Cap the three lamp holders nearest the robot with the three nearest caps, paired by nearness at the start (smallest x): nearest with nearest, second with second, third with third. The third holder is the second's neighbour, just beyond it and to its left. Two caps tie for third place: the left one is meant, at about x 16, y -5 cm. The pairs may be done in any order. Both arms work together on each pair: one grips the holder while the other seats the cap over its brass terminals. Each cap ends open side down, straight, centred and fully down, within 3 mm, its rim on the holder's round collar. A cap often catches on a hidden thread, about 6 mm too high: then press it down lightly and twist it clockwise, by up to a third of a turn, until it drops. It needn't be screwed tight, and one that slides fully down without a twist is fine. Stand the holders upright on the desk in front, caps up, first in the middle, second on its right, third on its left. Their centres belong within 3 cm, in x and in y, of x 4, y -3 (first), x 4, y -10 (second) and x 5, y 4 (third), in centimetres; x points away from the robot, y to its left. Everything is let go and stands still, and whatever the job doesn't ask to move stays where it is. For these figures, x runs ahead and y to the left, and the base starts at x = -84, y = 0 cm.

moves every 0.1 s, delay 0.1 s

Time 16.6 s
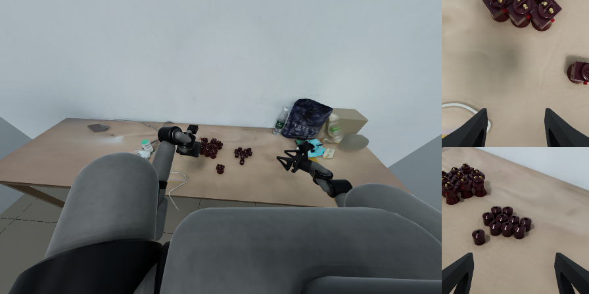C546 R576628361441528576579501561064e591599235 L465626364510588546598500479044e445598270

B519502500
B519501500
B519501500
B519501500
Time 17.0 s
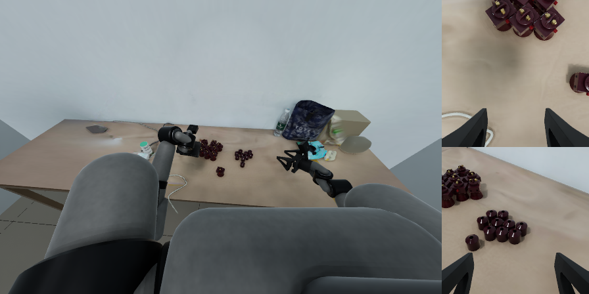C547 R575634361441528576579501561064e590606235 L464633364510588546598500479044e444605270

B519502500
B519502500
B519502500
B519502500
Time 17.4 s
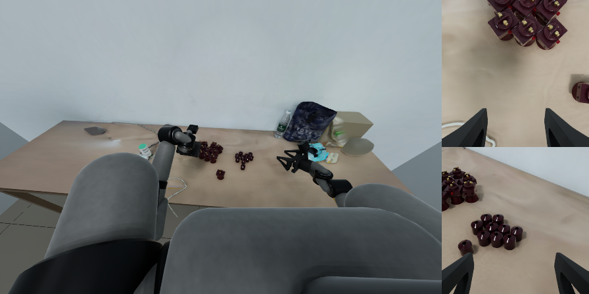C546 R576628362440528575578501562064e592599237 L465626364510588546598500480044e446598270

B519502500
B519502500
B519502500
B519502500
